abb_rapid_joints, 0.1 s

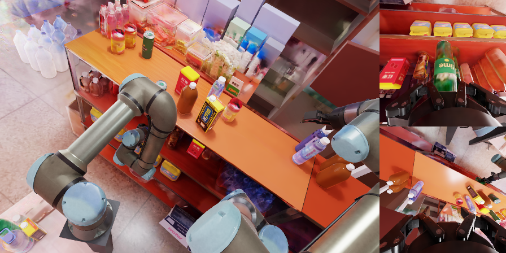R joints 46 -128 110 -97 -71 -40, 374 -365 1224, 50 -3 -86, 1 100 -3, 88. L joints 65 -14 118 -244 -88 -2, 590 189 584, 71 -28 -65, 37 93 0, 59. Camera -169 152 1730, 59 -12 -79, 15 -95 26
T_ROB_R: MoveAbsJ [45.5,-127.6,109.5,-96.5,-71.4,-39.6], vmax, fine, tool0;
T_ROB_R: g_MoveTo 87.6;
T_ROB_L: MoveAbsJ [65.1,-13.9,117.7,-244.1,-88.1,-1.6], vmax, fine, tool0;
T_ROB_L: g_MoveTo 59.1;

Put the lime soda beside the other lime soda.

T_ROB_L: MoveAbsJ [65.5,-13.4,115.5,-242.4,-88.4,-1.2], vmax, fine, tool0;
T_ROB_L: g_MoveTo 20.2;
